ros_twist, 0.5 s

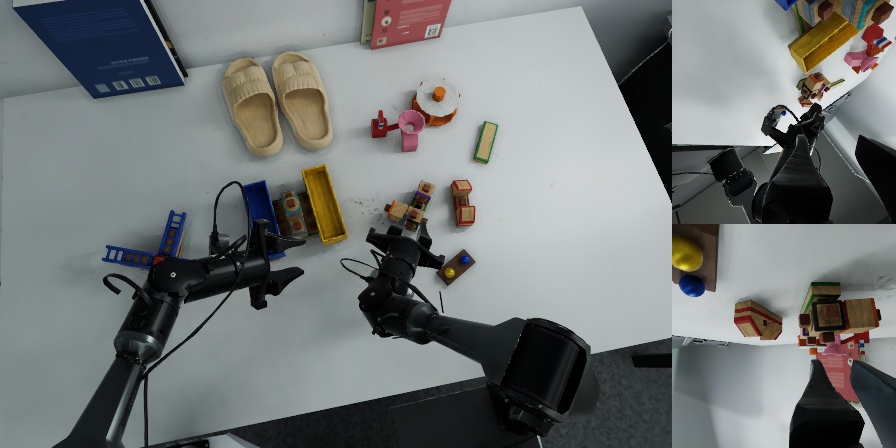R 339 -182 94, 72 -46 -51, 55 84 1, 29. L 301 42 180, 18 -78 -60, 80 -24 55, 47. Camera 118 13 930, 29 -6 -96, -19 -98 0

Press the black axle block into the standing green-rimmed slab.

right_twist: {linear: {x: 0.001, y: 0.000, z: 0.000}, angular: {x: 0.00, y: 0.01, z: 0.01}}
right_gripper: {position: 0.030}
left_twist: {linear: {x: 0.000, y: 0.000, z: 0.000}, angular: {x: 0.00, y: 0.00, z: 0.00}}
left_gripper: {position: 0.047}
